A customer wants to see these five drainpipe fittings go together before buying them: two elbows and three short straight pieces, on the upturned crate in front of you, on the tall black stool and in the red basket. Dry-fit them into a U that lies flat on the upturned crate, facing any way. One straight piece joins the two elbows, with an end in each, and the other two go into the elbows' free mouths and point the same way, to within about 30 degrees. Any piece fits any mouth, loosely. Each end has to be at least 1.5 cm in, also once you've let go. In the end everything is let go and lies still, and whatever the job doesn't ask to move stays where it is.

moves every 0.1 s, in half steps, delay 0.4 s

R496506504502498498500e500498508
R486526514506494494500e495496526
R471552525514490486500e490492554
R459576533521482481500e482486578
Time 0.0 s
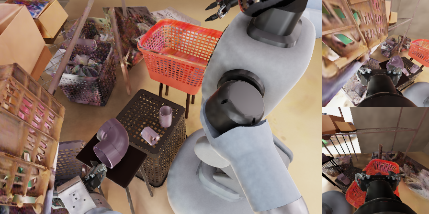C553 R550647499418555512517503599104e672614425 L439645305448560561577503563104e565616238

R443594534529474477500e471480601
R435612536535466473500e459474615
R427624526539458471500e444468626
R425630518543450471500e428462630
R430634504547440469500e412456628
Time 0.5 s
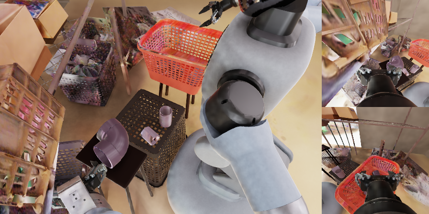C553 R542662505424564512503485599104e667610440 L439645305448560561577503563104e565616238

R438632490547432469500e397452621
R449628479545426469500e385450611
R467622473543422471500e377448597
R487612472537418471500e374446580
R513606468531422469500e374452562
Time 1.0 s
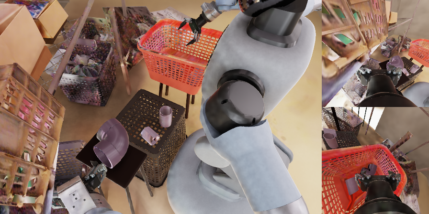C553 R523695509438578508450453573104e648601470 L439645305448560561577503563104e565616238

R529588483527428471500e383452547
R536568491521436475500e395458533
R540552499517448478500e413466522
R538536505511462482500e436476512
R522518505506476488500e462486507
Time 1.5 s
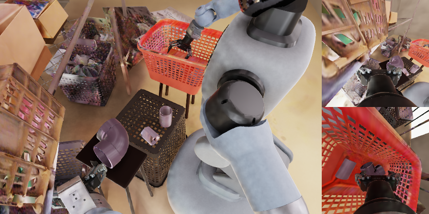C553 R522723502460592497408460497104e617588490 L439645305448560561577503563104e565616238

R508506508504492494500e484496502
R502502502
hold
hold
hold
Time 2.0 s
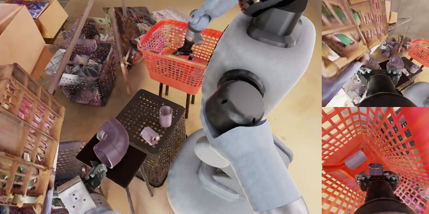C553 R527729502471596495408471472104e603582494 L439645305448560561577503563104e565616238

R498518506
R494534512
R496544512
R494544510
R492544504
R490544502
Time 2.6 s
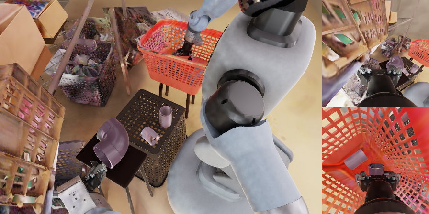C553 R526734503471596495408471473104e598584495 L439645305448560561577503563104e565616238

R492538502
R494534502
R494524502
R496518502
R498508502500500502460
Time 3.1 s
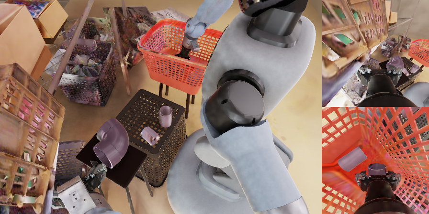C553 R524743503472596495408471473104e589588496 L439645305448560561577503563104e565616238

R498502502500500502460
R500500502500500500460
R500500502500500500460
R500500502500500500460
R500486500
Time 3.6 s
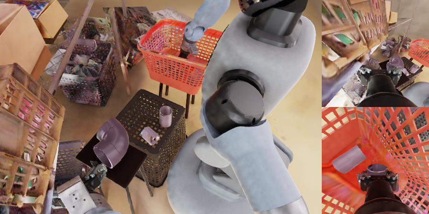C553 R523747503471596495408471473095e585591496 L439645305448560561577503563104e565616238

R500470500
R496444500
R494428496
R492422496
R492422494
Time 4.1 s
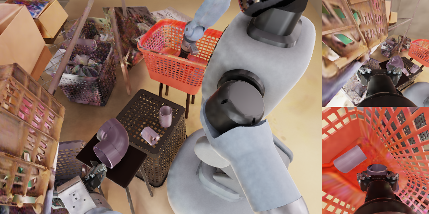C553 R524744504472596495408471473095e588589496 L439645305448560561577503563104e565616238

R494452494
R492480496
R498498494
hold
hold
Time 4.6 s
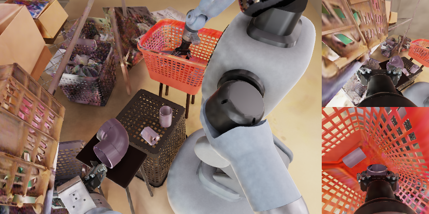C553 R523728504471596495408471473095e598582495 L439645305448560561577503563104e565616238

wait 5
R500468500
R500436500502498498490
R490404498506494496490
R486392492508492496490
R478386489508492496490
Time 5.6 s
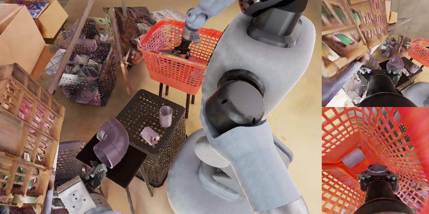C553 R524726503472596495408472473095e602581494 L439645305448560561577503563104e565616238

R480388487508492492490
R476386483512488492490
R475388481514486490490
R471390475514486488490
R467390479516484486490
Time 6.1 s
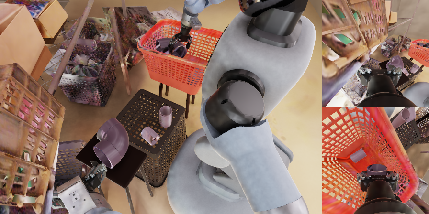C553 R523701503479598500408480466095e612574490 L439645305448560561577503563104e565616238

R463394475518484485490
R461396473520484485490
R457400469521482483490
R455404467521482483490
R447408464523480483490
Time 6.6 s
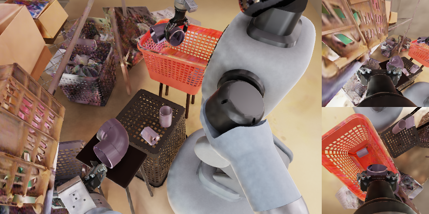C553 R517674498491599512411498454095e605560486 L439645305448560561577503563104e565616238

R443410462523482483490
R437414456521482483490e394414415
R435422454521482483490e395420399
R439430462520486485490
R443442464516490488490
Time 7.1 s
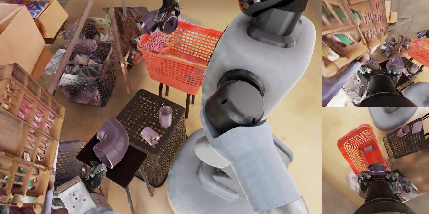C553 R506649489504595530422522442095e583539475 L439645305448560561577503563104e565616238

R465470481508494494490e457478449
R486492496e485486474
R500498506
hold
hold
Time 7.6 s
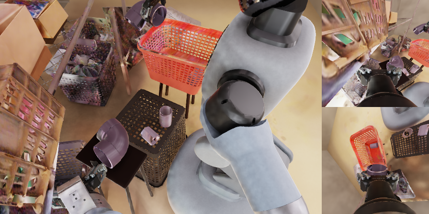C553 R493635479512589544433540437095e564525457 L439645305448560561577503563104e565616238

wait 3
R498512498496502502490e498506506
R492550490490502504490e487520522
R487600480484506508490e473540541
R485646466476508509490e460562557
R487680452470508511490e456582569
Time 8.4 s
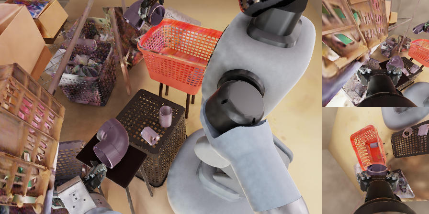C553 R493635479511590543432539437095e561527457 L439645305448560561577503563104e565616238

R494700442466510513490e458602575
R502710430464512517490e464616577
R510708422465512519490e474626573
R522696419467512519490e484630566
R530676417469514519490e494628556
